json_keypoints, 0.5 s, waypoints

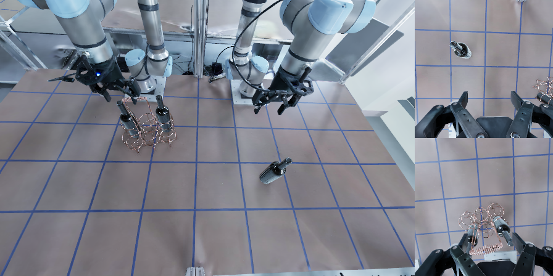R 469 -271 376, -1 -2 -100, -4 -100 2, 88. L 506 252 386, 7 -5 -100, 4 -100 5, 86. Camera 871 -1 817, -50 6 -86, 1 100 7
{"right": {"points": [470.2, -268.7, 496.1, 471.6, -217.7, 374.9, 467.1, -325.2, 377.4]}, "left": {"points": [498.2, 257.1, 505.7, 508.3, 198.8, 388.7, 504.2, 304.4, 383.6]}}

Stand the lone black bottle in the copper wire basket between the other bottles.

{"left": {"points": [583.4, 333.6, 431.6, 604.9, 293.0, 312.8, 587.2, 376.8, 311.8]}}
